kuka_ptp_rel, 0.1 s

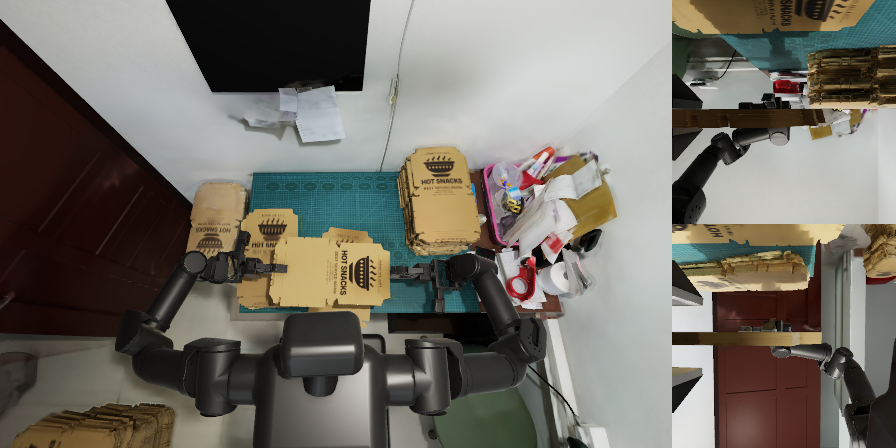R joints -7 -62 21 -90 79 -71 -56, 290 -215 190, 4 100 5, 0 -5 100, 49. L joints -15 61 -28 -95 115 70 -35, 301 147 198, -5 -100 0, 0 0 100, 12. Camera 65 -36 1237, 36 1 -93, 0 -100 -1

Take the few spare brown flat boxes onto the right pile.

R: PTP_REL {A1 0.26, A2 0.45, A3 -0.06, A4 -0.53, A5 -1.14, A6 0.28, A7 1.71}
R: GRIP(45.3)
L: GRIP(0.0)
